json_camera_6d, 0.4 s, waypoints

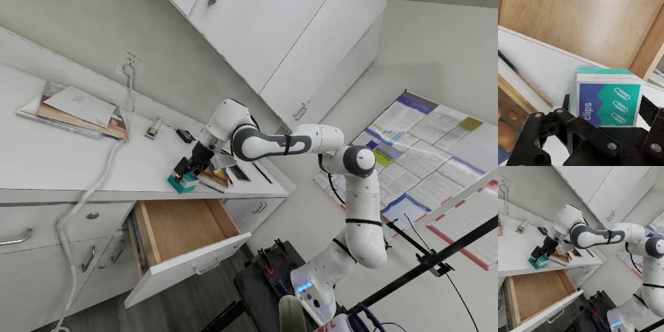R -244 52 586, -61 75 27, -32 8 -94, 88. Camera 374, 61 -75 -26
{"arm": {"position": [-0.244, 0.052, 0.586], "rotation": [0.727, 0.660, -0.192, -0.320, 0.078, -0.944], "gripper": 0.088}}

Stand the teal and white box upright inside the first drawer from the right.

{"arm": {"position": [-0.243, 0.053, 0.586], "rotation": [0.727, 0.659, -0.192, -0.321, 0.079, -0.944], "gripper": 0.048}}
